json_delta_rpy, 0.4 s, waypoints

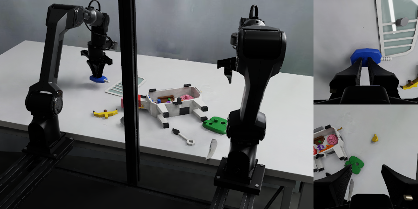R 247 -262 182, 46 7 -88, 13 -99 0, 67. L 416 306 55, -2 -1 -100, -43 -90 2, 12. Camera -943 -322 740, 84 24 -49, 27 -96 0

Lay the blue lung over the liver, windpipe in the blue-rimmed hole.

{"right": {"position": {"x": 0.0, "y": 0.1, "z": 0.0}, "rotation": {"roll": 0.1, "pitch": 0.0, "yaw": -0.1}}, "left": {"position": {"x": -41.2, "y": -66.8, "z": 27.3}, "rotation": {"roll": -2.0, "pitch": 2.1, "yaw": -28.8}, "grip": 0.00}}
